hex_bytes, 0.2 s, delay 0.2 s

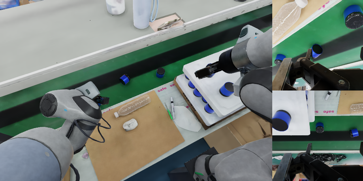R 277 467 363, -20 89 41, -89 1 -45, 88. L -194 675 348, 17 85 50, -97 7 21, 88. Camera 852, 0 87 50, 100 0 0

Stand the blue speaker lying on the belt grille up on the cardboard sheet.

8008008008008008000007AA79D944847799897000
